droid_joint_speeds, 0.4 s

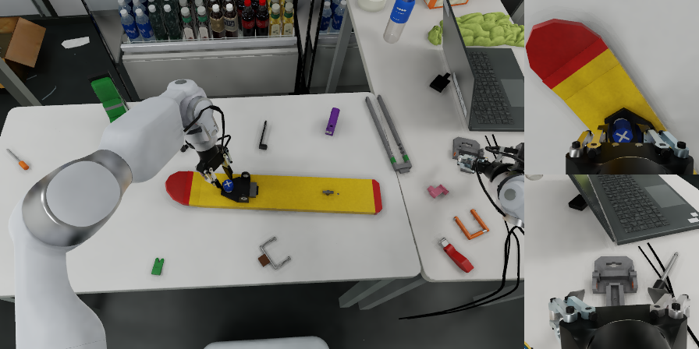R joints -7 19 -43 74 98 -24 22, 645 -571 52, 68 -20 -71, -29 -96 0, 90. L joints 146 78 -70 -45 128 24 -71, 593 124 43, -20 -25 -95, 78 -63 0, 37. Camera 168 37 896, 47 -1 -88, -3 -100 0

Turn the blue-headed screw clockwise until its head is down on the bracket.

[0.00, 0.00, 0.00, 0.00, 0.00, 0.00, 0.00, 0.00, -0.12, -0.16, -0.02, -0.34, -0.14, -0.70, 0.28, 0.57]
